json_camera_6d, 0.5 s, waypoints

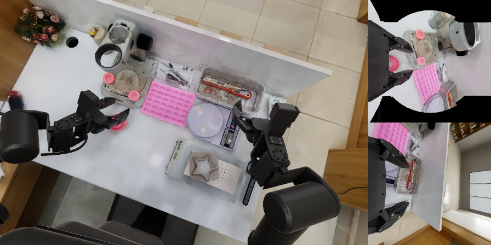R 236 -64 615, 13 -68 72, 99 16 -2, 108. L -240 -63 731, 41 -41 82, 79 60 -9, 63. Camera 780, 0 -17 -99
{"right": {"position": [0.236, -0.064, 0.615], "rotation": [0.103, -0.716, -0.691, 0.986, 0.163, -0.022], "gripper": 0.108}, "left": {"position": [-0.240, -0.063, 0.731], "rotation": [0.453, -0.684, -0.572, 0.794, 0.601, -0.091], "gripper": 0.063}}

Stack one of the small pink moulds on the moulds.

{"right": {"position": [0.236, -0.064, 0.615], "rotation": [0.103, -0.716, -0.691, 0.986, 0.163, -0.022], "gripper": 0.108}, "left": {"position": [-0.213, -0.098, 0.738], "rotation": [0.366, -0.712, -0.599, 0.852, 0.515, -0.092], "gripper": 0.063}}
